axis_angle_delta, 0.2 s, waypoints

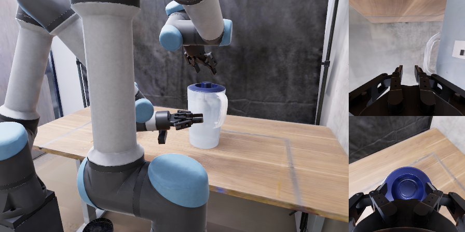R 593 -161 329, 49 -28 -83, -50 -87 0, 85. L 434 -175 181, 26 -96 11, 96 27 8, 28. Camera -367 -376 486, 88 33 -34, 35 -94 0

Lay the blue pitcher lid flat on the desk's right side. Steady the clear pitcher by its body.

right position: 0.0 0.0 0.0
left position: 0.9 -1.0 0.0; rotation: -0.09 0.05 1.00 4.0; gripper: 2.8
